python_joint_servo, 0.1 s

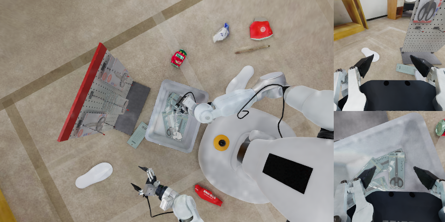R joints -51 66 -14 98 79 -26 69, 428 -135 126, 44 -10 -89, -26 -97 -2, 95. L joints 57 -20 15 -112 -65 -10 -37, 505 324 309, 90 0 -43, 0 -100 0, 95. Camera 465 -18 1184, 1 -4 -100, -93 -37 0
right.servo_j([-0.897, 1.154, -0.236, 1.710, 1.377, -0.458, 1.211])
right.gripper.move(0.095)
left.servo_j([0.993, -0.349, 0.266, -1.961, -1.143, -0.168, -0.649])
left.gripper.move(0.095)

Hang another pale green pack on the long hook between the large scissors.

right.servo_j([-0.870, 1.124, -0.259, 1.687, 1.452, -0.445, 1.215])
